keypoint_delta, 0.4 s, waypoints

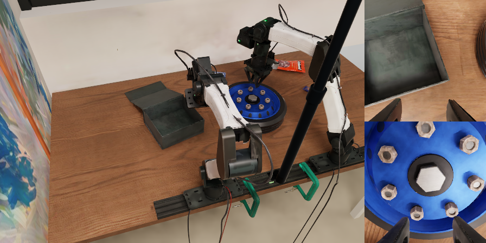R 303 741 983, 1 100 -2, 52 -2 -85, 37. L 53 696 808, -13 78 61, 98 0 20, 38. Camera 912, 0 70 71, 100 0 0

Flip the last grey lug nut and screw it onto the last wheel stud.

R505506500497500501503499494 L500500500504500501495500499
